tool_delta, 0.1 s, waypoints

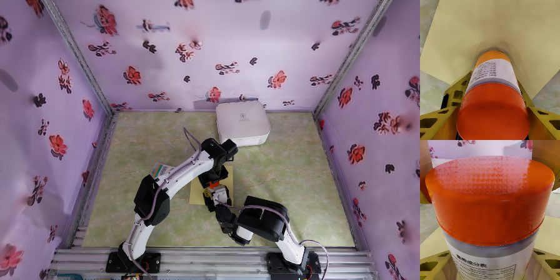R 18 943 368, -31 17 94, 95 -2 32, 52. L 15 877 374, 0 100 1, 88 0 47, 51. Camera 985, 0 83 55, 100 0 0

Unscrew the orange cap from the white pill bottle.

R500500500501500501483 L498499500501499463487
